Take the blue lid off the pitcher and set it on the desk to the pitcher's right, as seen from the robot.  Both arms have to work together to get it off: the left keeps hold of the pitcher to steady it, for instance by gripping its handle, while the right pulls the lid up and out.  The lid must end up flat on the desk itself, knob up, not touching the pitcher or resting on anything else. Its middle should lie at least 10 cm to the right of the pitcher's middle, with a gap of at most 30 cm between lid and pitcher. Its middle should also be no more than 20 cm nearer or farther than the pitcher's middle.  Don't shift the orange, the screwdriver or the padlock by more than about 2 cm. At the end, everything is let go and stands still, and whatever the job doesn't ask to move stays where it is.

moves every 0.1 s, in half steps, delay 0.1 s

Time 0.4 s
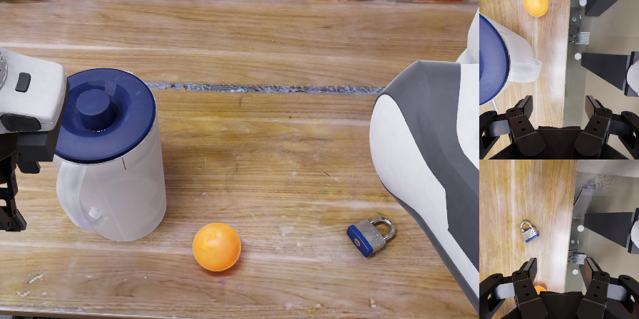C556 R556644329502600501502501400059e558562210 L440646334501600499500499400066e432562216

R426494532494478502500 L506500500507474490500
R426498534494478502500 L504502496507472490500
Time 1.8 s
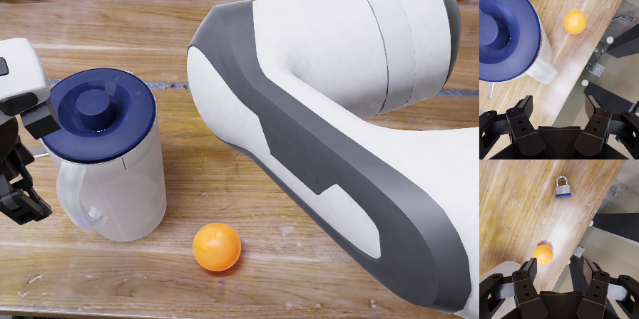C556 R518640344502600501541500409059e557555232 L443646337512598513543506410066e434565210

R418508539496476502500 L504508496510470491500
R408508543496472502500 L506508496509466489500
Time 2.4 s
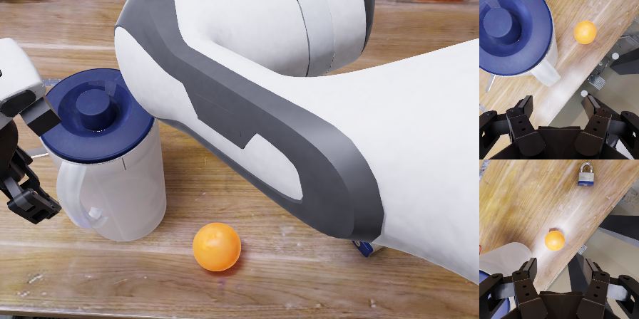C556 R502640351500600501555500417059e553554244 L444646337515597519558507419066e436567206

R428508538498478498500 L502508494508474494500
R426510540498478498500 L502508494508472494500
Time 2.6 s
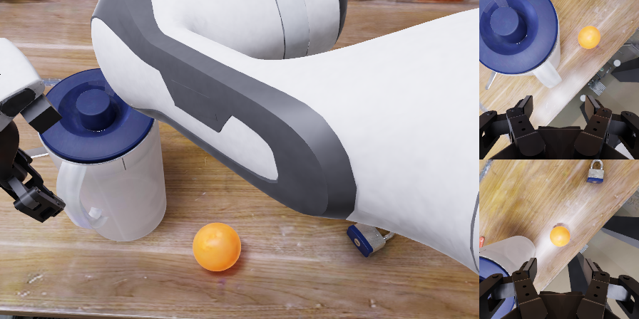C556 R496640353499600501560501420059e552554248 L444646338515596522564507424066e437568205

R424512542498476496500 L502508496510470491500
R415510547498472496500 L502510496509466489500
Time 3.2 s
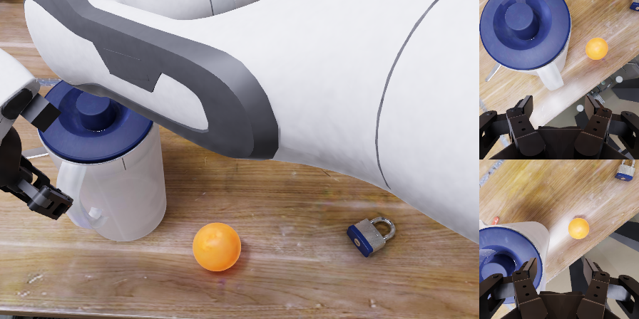C556 R480640360498600501572502430059e547556261 L445647338516595528577506436066e439570202

R434508534498478494500 L498508494508474494500
R430510536496478494500 L496510494510472493500
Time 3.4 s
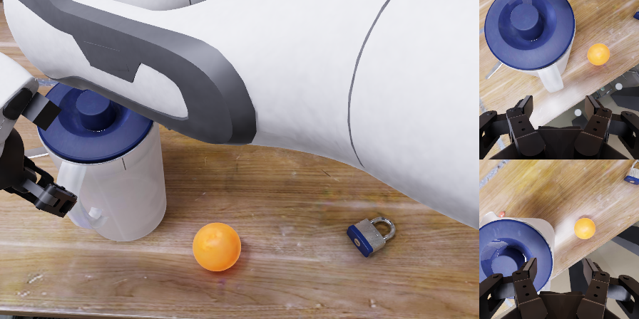C556 R474640362498600501576502435059e545557265 L445647338516594531581506442066e441571201

R432510538498476494500 L498508494510472491500
R432510538498476496500 L498510494510472491500
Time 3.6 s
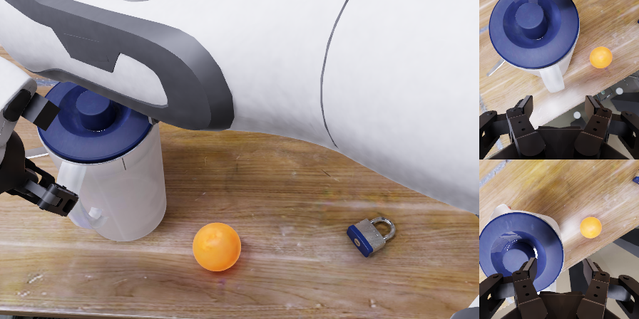C556 R469641364498600501579502439059e543559270 L445648339515593533584505446066e442572200

R436510536498478496500 L498508494508474494500
R453510527498484496500 L496508494506480496500
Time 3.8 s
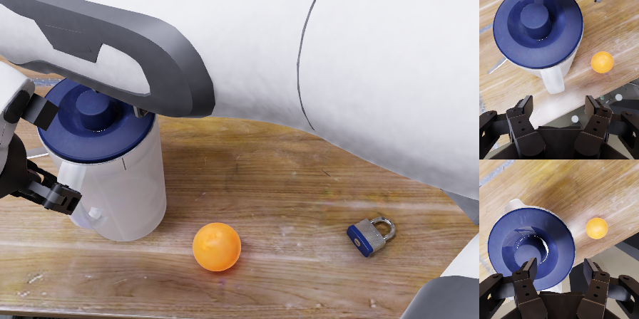C556 R465641366498600501582502443059e541561273 L446648339515592536587504451066e443573199

R461510524498486494500 L496506494506480496500
R469508522498488494500 L496506496506478494500e535526478
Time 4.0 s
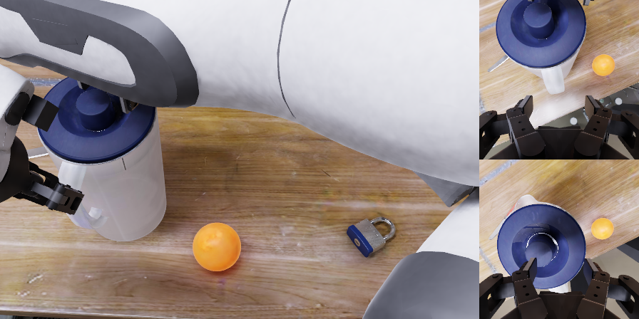C556 R461641368498600501584502446059e539562277 L446648339514592537589504455066e443574198

R471506520498488494500 L496506496508478494500e537528478
R473506518498490494500 L492508494506480496500
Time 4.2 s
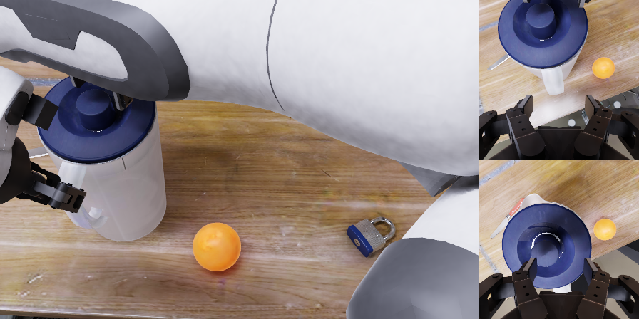C556 R459641369498600500585502448059e538564279 L446648339515591538591503458066e444575197

R475508515500490494500 L490508495506482498500
R477508513500490494500 L492506494506482496500
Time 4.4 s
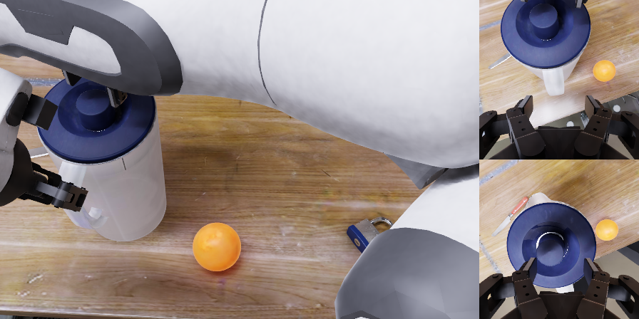C556 R457641370498600500586502449059e537565280 L446649339514591539592503462066e446575197

R479510513500490496500 L494506494506484496500
R483508511500492496500 L496506494506486496500
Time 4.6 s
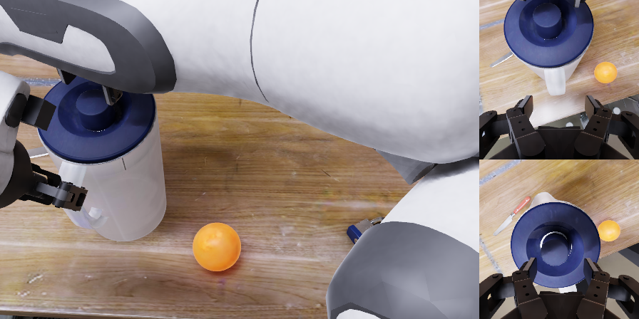C556 R456641371498600500587502450059e537565281 L446649339513591540593502464066e447576197

R489508511500494494500 L496506494506480496500
R492508508500496494500 L496508496508474494500e537532478
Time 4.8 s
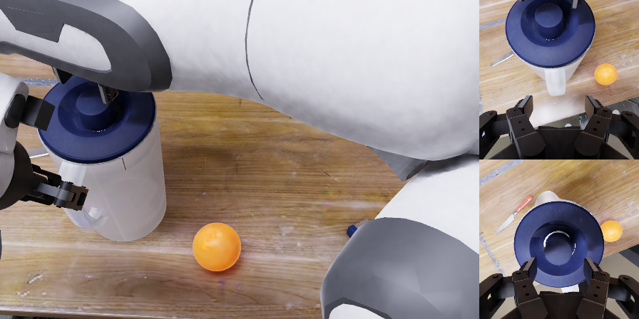C556 R454641371498600500588502452059e536566282 L446649339513590541594502467066e447577196

R496508506498496494500 L496506496508476496500e535530478
R496508504498496494500 L492506494506484498500
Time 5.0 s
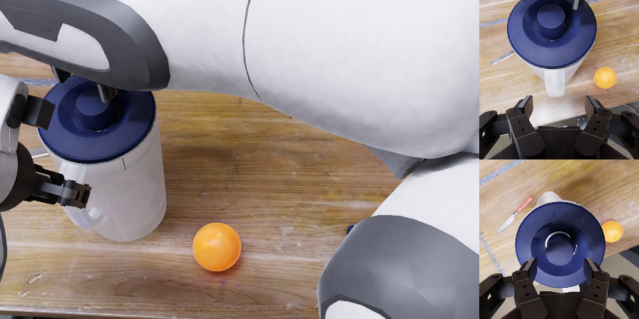C556 R454641372498600501588502452059e536566282 L447649339513589543596500471066e448577195

R498508504500496494500 L488504495504488500500
R496508504500496496500 L490504495504492498500
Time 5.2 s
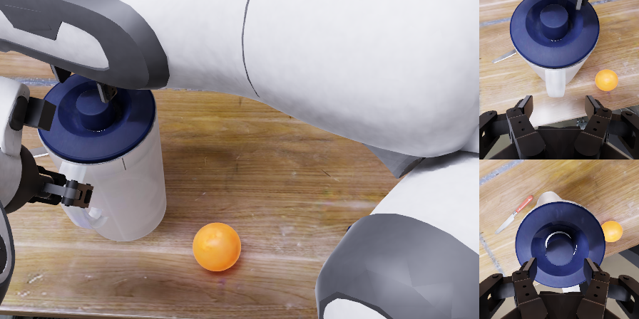C556 R454641372498600500588502452059e535567283 L447650339511589544597500474066e450578195

R496508504 L492504494504492498500
R496506502 L494504494504494498500
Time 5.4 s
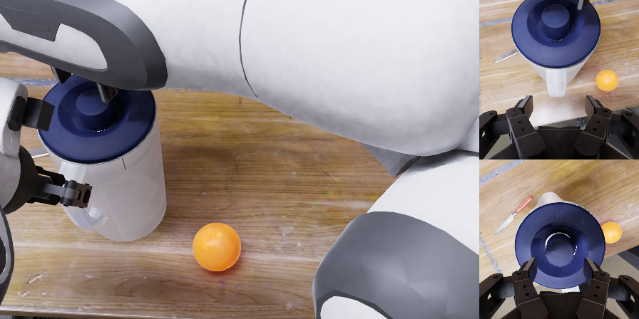C556 R454642372499600500588501453059e535567283 L446649339511589544597500475066e450579195

L494504494
L494502496
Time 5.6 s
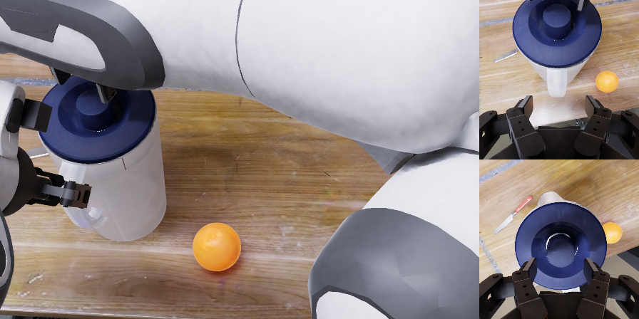C556 R453643372500600500589500454059e535567284 L446650339511589545597500476066e450579194

hold
R502496498
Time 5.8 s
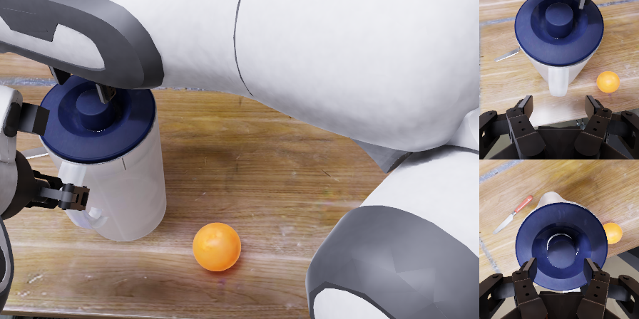C556 R453643372500600500589500454059e535568284 L446650338511588546597500477066e451580193

R502498498
hold
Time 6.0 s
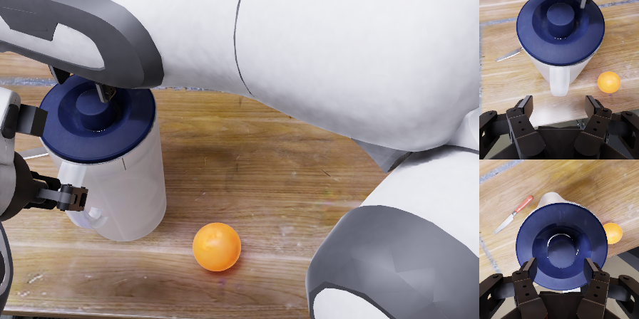C556 R453642372500600500589500454059e535568284 L445650338511588546597500477066e451581193

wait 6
R504512500 L505520512
R506524504 L507538522
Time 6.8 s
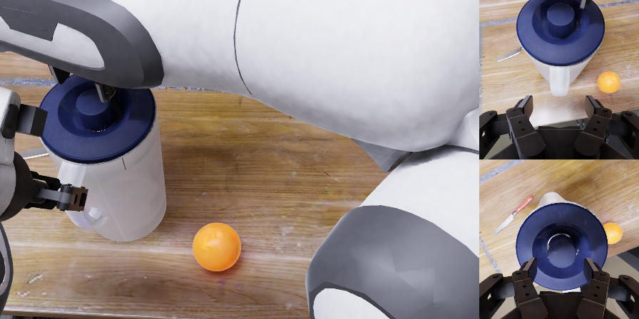C556 R453642372500600500589500454059e535568284 L445650338511588546597500477066e451581193

R508536504 L508556530
R506542506 L512566529496504500500
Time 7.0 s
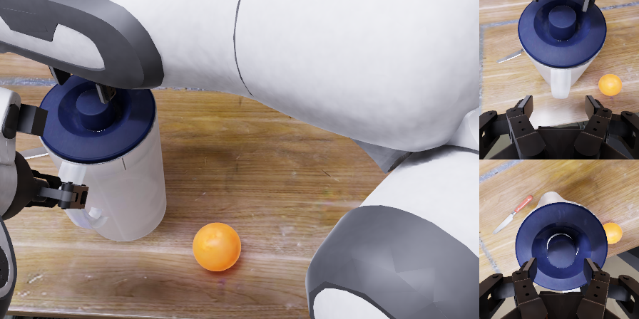C556 R453643372500600500589500454059e535568284 L445651340510587548598501479066e451580194

R507544510 L514564527494508500500
R505540512 L515556525494508498500
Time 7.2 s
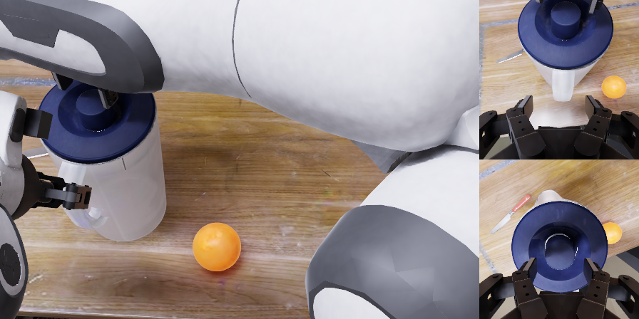C556 R454645372501600499589499454059e534568285 L445655342509587548598501480066e450576198

R505534512 L515544521494508498500e492446571
R503528512 L515536519496508498500e497458560
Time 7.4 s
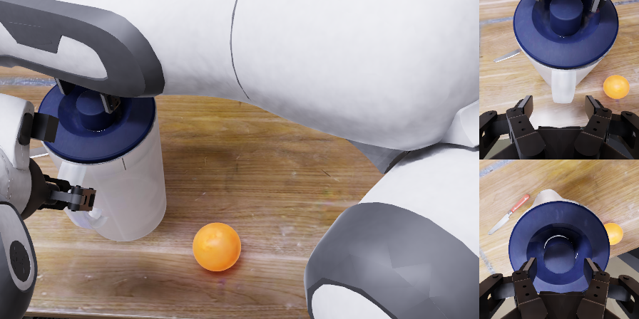C556 R454648372501600499589499454059e534568285 L445659343510588547598501479066e449572202

R503524510 L515528517496508500500
R503524510 L509522520498506502500
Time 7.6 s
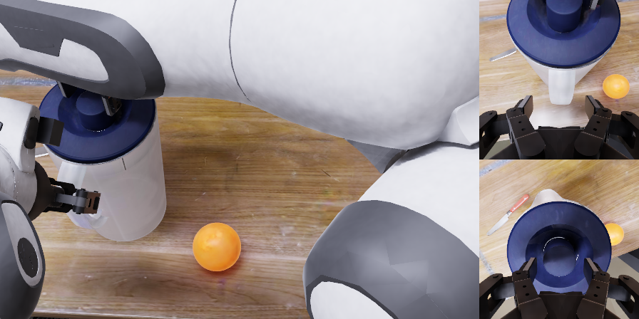C556 R454649372501600499589499454059e534568285 L446661343511588547598500478066e449569205

R503524510 L507520520
R503524510 L505520522
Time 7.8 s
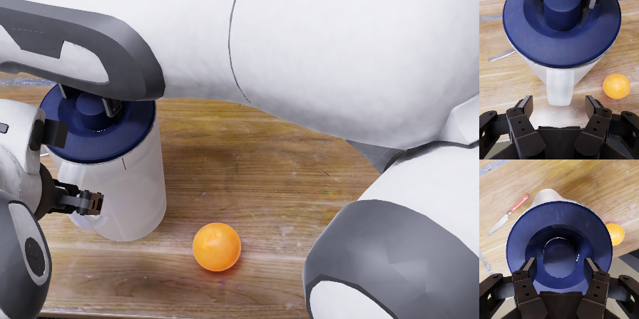C556 R454650372501600499589499454059e534568285 L446663344510588547598500478066e449568207

R503522510 L507518518496506500500
R503518510 L507514516496506498500
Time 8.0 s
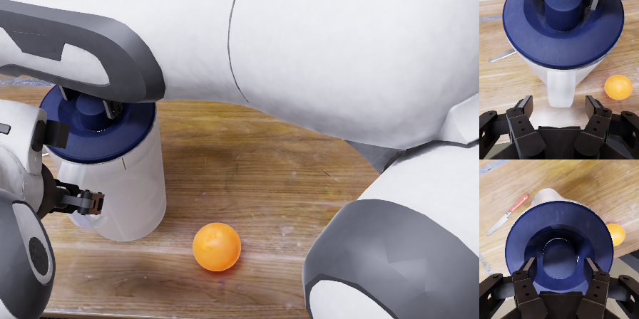C556 R454651372501600499589499454059e534568285 L446664345510588547598501478066e449567209

R503516510 L509510514498506498500
R503514510 L507506514
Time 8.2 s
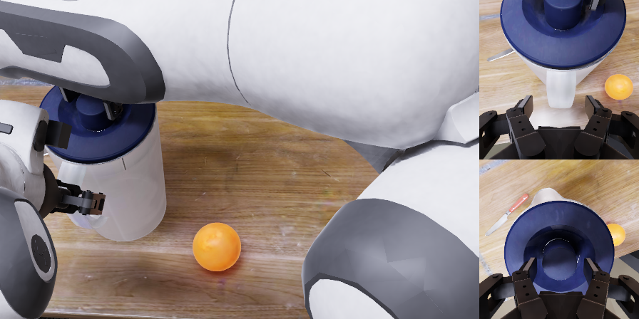C556 R454651372501600499589499454059e534568285 L446664345510588546598500478066e449566210

R503512510 L507504512e503488524
R502512508 L507504510e503488522
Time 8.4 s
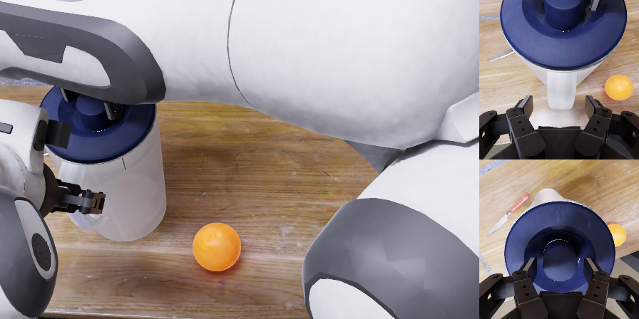C556 R454651372500600499589499454059e534569286 L446664345510588547598500478066e449566211

R502508504 L504504508
R500504502 L502504506
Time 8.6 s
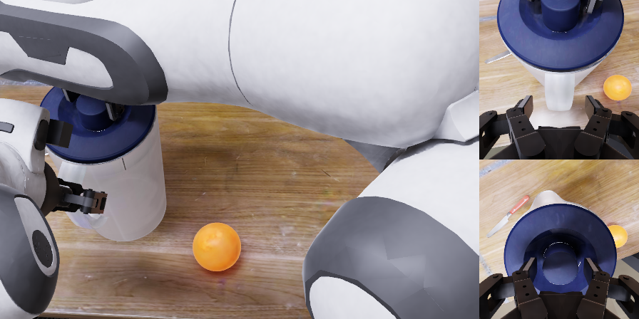C556 R454652373500600500589500454059e534569286 L447665346511588546597500476066e449565212

L498502504
L498502504
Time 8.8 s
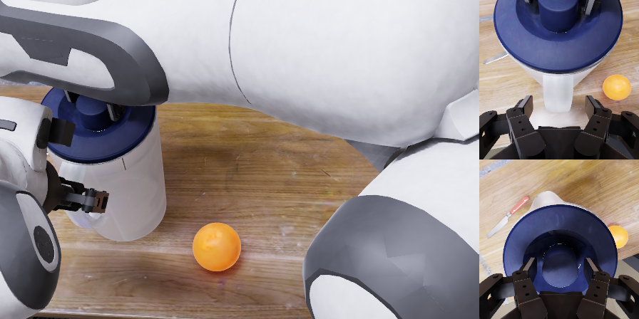C556 R454653373500600500589500454059e534569286 L447665346512588546597500476066e449565213

L498500502
hold
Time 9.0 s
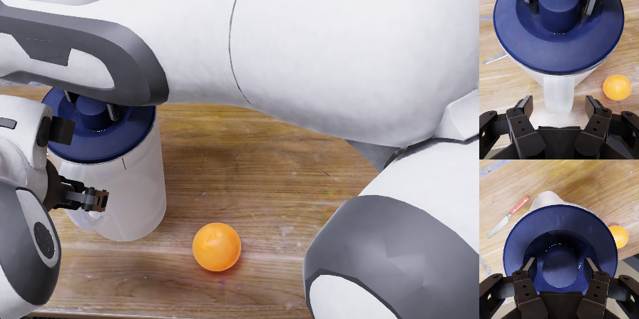C556 R454653373500600500589500454059e534569286 L447665347512588545597499476066e449564214

hold
hold
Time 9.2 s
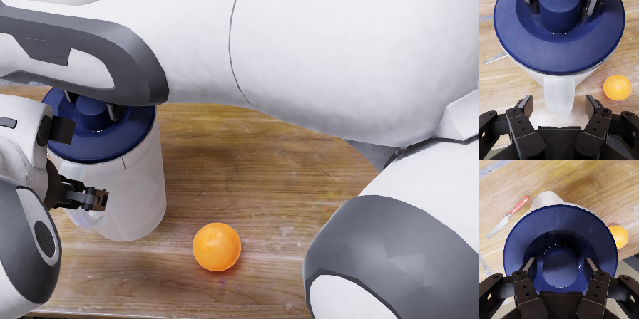C556 R454653373500600500589500454059e534569286 L447665347512588545597500476066e449564214

hold
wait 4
R498502498500500500495 L500498496500500500482
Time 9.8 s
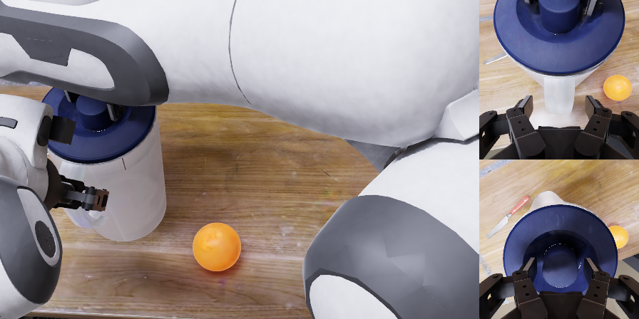C556 R454653373500600500589500454059e534569286 L447665347512588546597500476066e449564214

R498506498500500500495 L500498496500500500482
R498506498500500500460 L500498496500500500460
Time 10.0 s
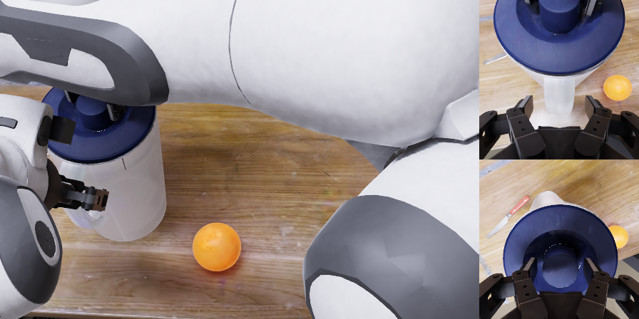C556 R454653373500600500589500454057e534569286 L447665347512588546597500476059e449564214

R498506498500500500460 L500498496500500500460
R498506498500500500460 L500498496500500500460
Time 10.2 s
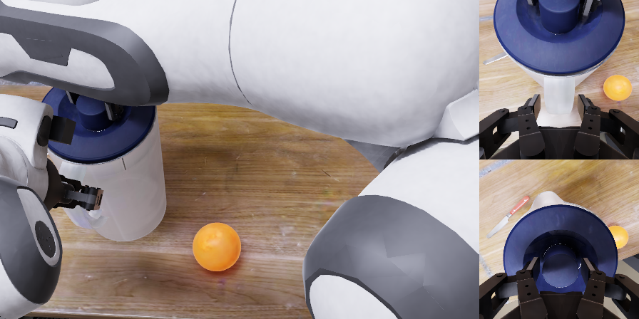C556 R454653373500600500589500454048e534569286 L447665347512588546597500476040e449564214

R498508496500500498460 L500498496500500500467
R500508498500500498460 L500498498500500500470
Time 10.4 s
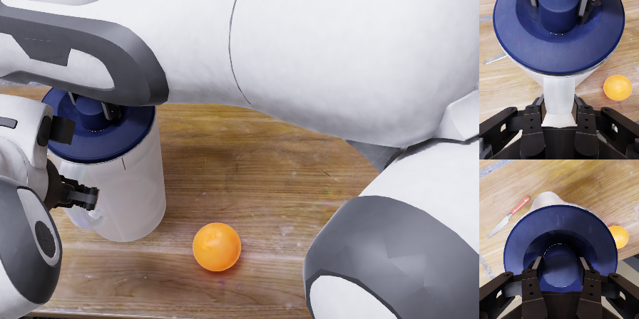C556 R454653373500600500589500454043e534569286 L447665347512588546597500476030e449564214

R500508498500500500460 L500498498500500500470
R500508498 L500498498500500500470
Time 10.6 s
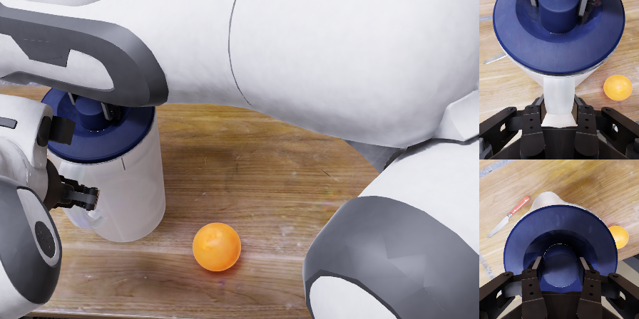C556 R454653373500600500589500454043e534569286 L447665347512588546597500476030e449564214

R500508498
R500508498
R500508498
R500508498
R500500498
R500490498
R500470498
R500452498 Le516508493
R502436500 Le518508495
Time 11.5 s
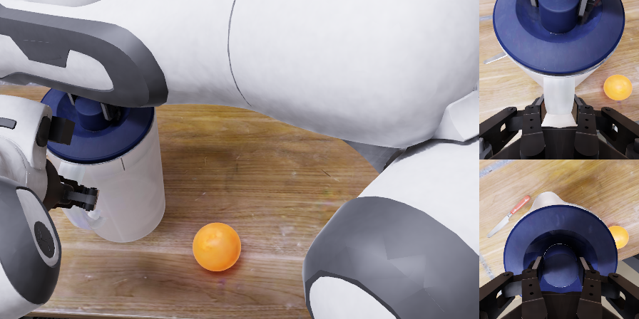C556 R454653373500600500589500454043e534569286 L447665346512588545597500476030e449564214

R502424500
R500416502
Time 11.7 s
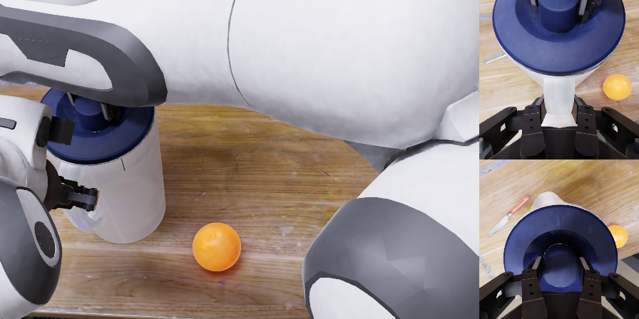C556 R454652373500600500589500454043e534569286 L447665346512588545597499476030e450565213

R500416502
R500428502 L498504502
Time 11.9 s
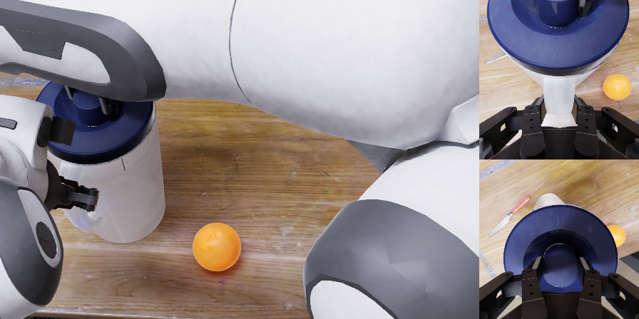C556 R454648373500600500589500454043e534568285 L447665346511588545597500476030e451566212

R502440498 L498500504
R500448496 L500500506
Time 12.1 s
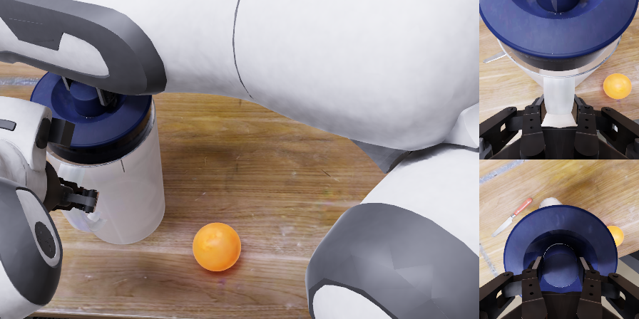C556 R454645373500600501589500454043e535568285 L447665346512588545597500476030e451566212

R500448496 L500500506e514502505
R500446496 L500500506e518502505
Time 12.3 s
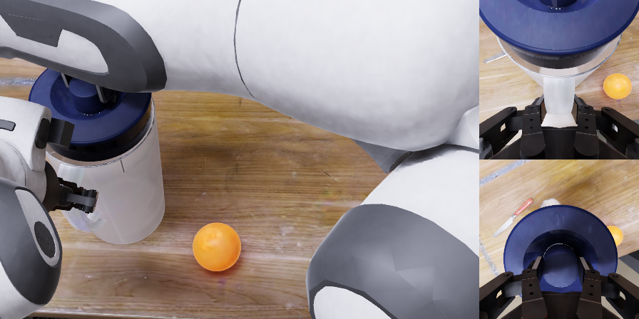C556 R454644374500600501589500454043e535568284 L447665346512588545597500476030e452566212

R500444496 L500498506
R502450494 L500498504
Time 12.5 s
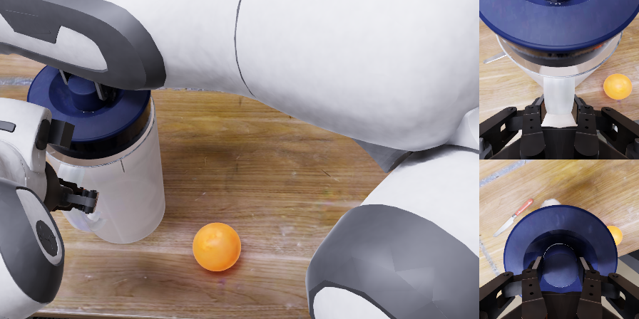C556 R454643374500600501589500454043e535568284 L447665346511588546597500476030e453566213

R502456494 L502498502
R502462494 L504498502
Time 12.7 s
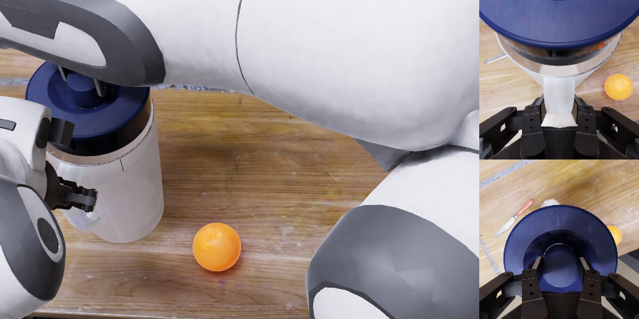C556 R454641374500600501589500454043e535568284 L447665346511588546597500476030e454566213

R502464494 L504498502
R502464494
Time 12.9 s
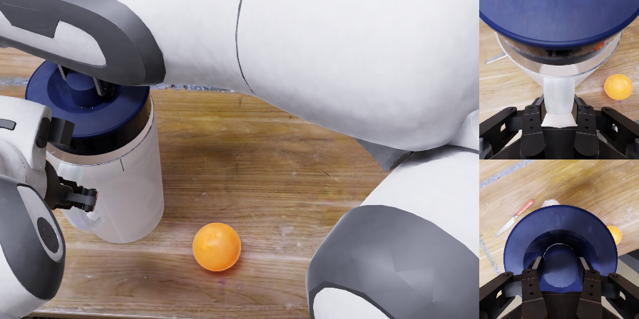C556 R454641374500600501589500454043e535568284 L447665346511588545597500476030e454566213

R502464494
R500468494
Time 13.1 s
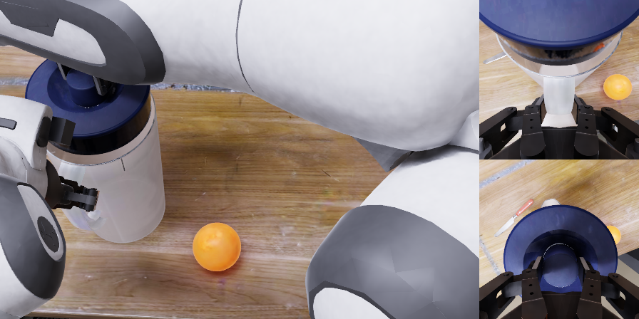C556 R454640374501600501589500454043e535568284 L447665346512588545597500476030e454566213

R500478494
R498490494
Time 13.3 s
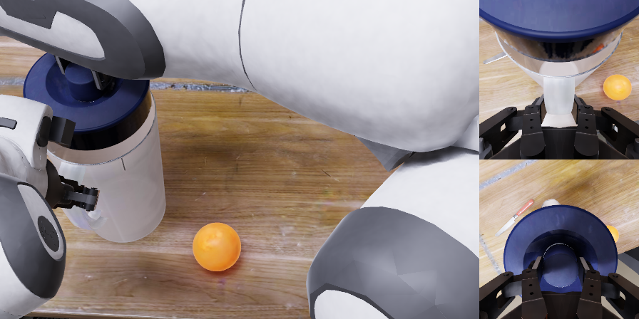C556 R454637374501600501589500454043e535567284 L447665346512588545597500476030e454566213

R498500496
R498506498
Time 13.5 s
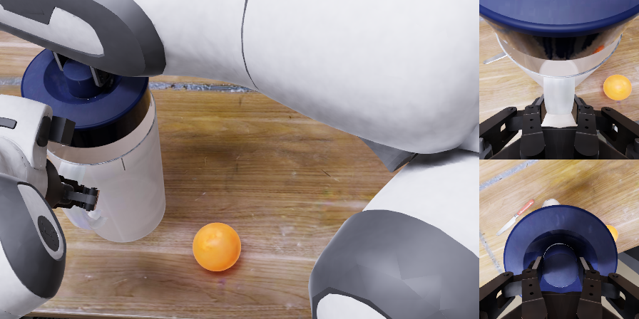C556 R454636373500600501589500454043e535567284 L447665346512588546597500476030e454566213

R500506500
R500506500
